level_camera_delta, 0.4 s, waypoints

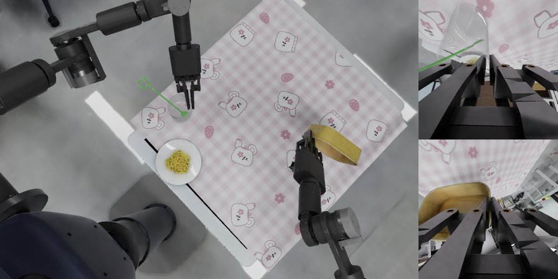R 282 923 149, 23 68 70, -68 -40 61, 3. L -60 1056 276, 6 71 -70, 100 0 9, 6. Camera 1153, 0 99 15, 100 0 0

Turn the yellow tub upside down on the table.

R507508512503499496498 L500500500500500500494
